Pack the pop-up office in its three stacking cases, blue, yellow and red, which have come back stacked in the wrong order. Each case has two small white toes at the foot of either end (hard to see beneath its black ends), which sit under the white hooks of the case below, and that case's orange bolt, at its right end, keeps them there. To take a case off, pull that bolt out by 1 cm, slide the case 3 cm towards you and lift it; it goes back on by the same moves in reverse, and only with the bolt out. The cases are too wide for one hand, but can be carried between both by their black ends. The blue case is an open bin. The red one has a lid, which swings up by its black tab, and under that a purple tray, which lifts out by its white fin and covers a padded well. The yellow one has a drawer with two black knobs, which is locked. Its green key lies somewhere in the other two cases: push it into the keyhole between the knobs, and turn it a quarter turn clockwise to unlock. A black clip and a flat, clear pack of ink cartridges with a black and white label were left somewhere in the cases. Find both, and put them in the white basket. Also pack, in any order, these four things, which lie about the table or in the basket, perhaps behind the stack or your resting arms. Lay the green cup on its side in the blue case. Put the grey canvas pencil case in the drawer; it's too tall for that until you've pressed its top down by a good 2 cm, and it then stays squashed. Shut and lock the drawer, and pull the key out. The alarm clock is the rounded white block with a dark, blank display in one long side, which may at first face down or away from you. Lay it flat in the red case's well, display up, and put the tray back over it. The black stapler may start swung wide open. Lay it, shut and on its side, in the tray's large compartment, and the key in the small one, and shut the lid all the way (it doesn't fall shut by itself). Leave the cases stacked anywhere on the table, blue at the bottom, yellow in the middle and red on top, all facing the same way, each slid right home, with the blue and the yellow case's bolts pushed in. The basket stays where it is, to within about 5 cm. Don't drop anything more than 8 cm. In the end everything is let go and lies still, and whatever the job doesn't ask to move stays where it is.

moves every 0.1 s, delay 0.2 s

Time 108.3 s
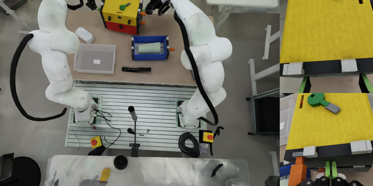C578 R505744447424564499520526595000e577671334 L437744460563577489482501402078e401673349

R501492522500496504500 L545494512499498496500
R498494518500496504500 L541497510499498495500
R489494510500498504500 L533496504499499496500
R486496503500500503500 L524498501499501496500
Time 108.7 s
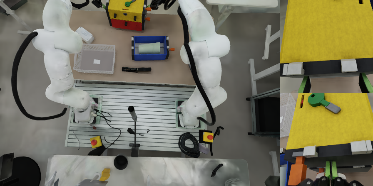C578 R514744456424564495515525596000e578677342 L446744465564577492487501401078e404676352

R485499498500500503500 L518502499499502496500
R488502498500500503500 L516505499499502496500
R491503499500500503500 L515504499500501496500
R490500499500500503500 L513500499500501497500
